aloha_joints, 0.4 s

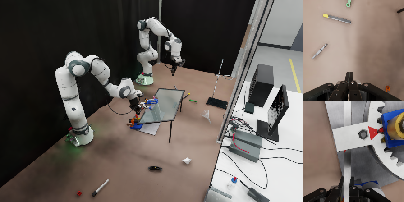R joints 59 3 -3 -148 -31 158 -5, 279 -134 115, 25 4 -97, 97 -6 25, 12. L joints -35 -24 14 -143 7 117 -27, 381 401 281, -5 1 -100, 4 -100 -1, 1. Camera 954 -1103 1122, -39 70 -60, 88 48 0
[-0.611, -0.413, 0.244, -2.494, 0.114, 2.036, -0.479, 0.01, 1.032, 0.046, -0.051, -2.583, -0.535, 2.757, -0.085, 0.14]

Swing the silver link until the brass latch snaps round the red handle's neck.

[-0.611, -0.413, 0.244, -2.494, 0.114, 2.036, -0.479, 0.01, 1.034, 0.054, -0.052, -2.578, -0.542, 2.754, -0.078, 0.00]
